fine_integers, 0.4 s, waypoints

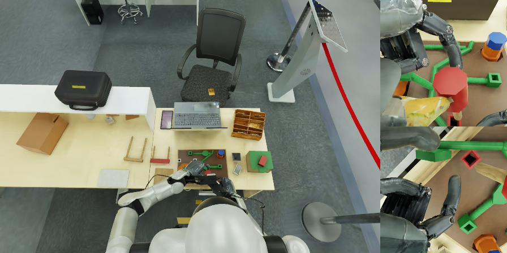R 306 -91 112, 23 67 -71, 95 -30 2, 33, tips 27 107 127, 18 146 136, 2 107 74, -20 110 78, -39 109 74. L 356 -53 179, -20 -52 -83, -96 26 7, 31, tips 55 -111 115, 59 -149 129, 28 -105 68, 7 -114 72, -12 -119 68. Camera 79 48 1291, 46 -1 -89, -4 -100 -1
30575,-9116,11153,-20592,-15186,-8682,3259,2658,10734,12673,1812,14615,13597,198,10698,7411,-1950,10992,7766,-3945,10854,7414,35608,-5272,17853,16083,-20479,4086,3145,5547,-11093,11549,5870,-14917,12924,2841,-10512,6771,728,-11433,7187,-1248,-11948,6808

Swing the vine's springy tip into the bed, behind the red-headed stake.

33495,-11230,8653,-19682,-15803,-8202,3672,2685,10818,12625,1811,14559,13584,199,10701,7401,-1951,10993,7761,-3945,10854,7414,34585,-5833,17853,17760,-21140,4093,0,5547,-11086,11554,5867,-14905,12924,2841,-10513,6769,728,-11433,7187,-1248,-11948,6808
